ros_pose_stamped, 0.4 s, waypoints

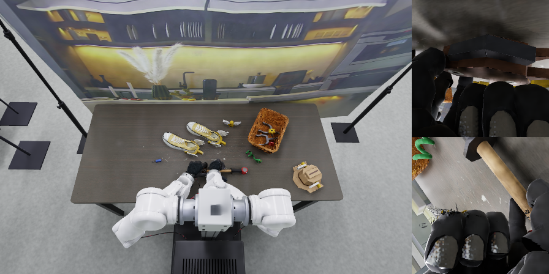R 316 -58 15, -2 -19 -98, -100 3 1, 11, tips 12 -146 198, 10 -158 188, 2 -128 109, 15 -127 98, 24 -125 89. L 313 21 28, -3 -75 -66, 100 2 -7, 25, tips -13 142 190, -6 170 186, -18 123 105, -6 123 92, 0 126 80. Camera -151 42 1347, 47 -2 -88, 0 -100 2
right_pose: {position: {x: 0.3164, y: -0.0584, z: 0.0154}, orientation: {x: 0.692, y: -0.716, z: 0.062, w: 0.071}}
right_gripper: {position: 0.0111}
right_thumb: {thumb_x: 0.0122, thumb_y: -0.1456, thumb_z: 0.1978}
right_index: {index_x: 0.0104, index_y: -0.1581, index_z: 0.1881}
right_middle: {middle_x: 0.0023, middle_y: -0.1285, middle_z: 0.1094}
right_ring: {ring_x: 0.0151, ring_y: -0.1270, ring_z: 0.0978}
right_little: {little_x: 0.0244, little_y: -0.1251, little_z: 0.0895}
left_pose: {position: {x: 0.3128, y: 0.0214, z: 0.0277}, orientation: {x: 0.628, y: 0.661, z: -0.308, w: 0.270}}
left_gripper: {position: 0.0253}
left_thumb: {thumb_x: -0.0133, thumb_y: 0.1425, thumb_z: 0.1904}
left_index: {index_x: -0.0065, index_y: 0.1704, index_z: 0.1861}
left_middle: {middle_x: -0.0181, middle_y: 0.1227, middle_z: 0.1048}
left_ring: {ring_x: -0.0060, ring_y: 0.1228, ring_z: 0.0925}
left_little: {little_x: -0.0002, little_y: 0.1259, little_z: 0.0801}

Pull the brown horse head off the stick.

right_pose: {position: {x: 0.3159, y: -0.0587, z: 0.0149}, orientation: {x: 0.692, y: -0.716, z: 0.063, w: 0.071}}
right_gripper: {position: 0.0000}
right_thumb: {thumb_x: 0.0115, thumb_y: -0.1464, thumb_z: 0.1976}
right_index: {index_x: 0.0103, index_y: -0.1583, index_z: 0.1883}
right_little: {little_x: 0.0243, little_y: -0.1251, little_z: 0.0894}
left_pose: {position: {x: 0.3128, y: 0.0367, z: 0.0277}, orientation: {x: 0.629, y: 0.663, z: -0.307, w: 0.266}}
left_gripper: {position: 0.0000}
left_ring: {ring_x: -0.0061, ring_y: 0.1229, ring_z: 0.0924}
left_little: {little_x: -0.0003, little_y: 0.1259, little_z: 0.0801}
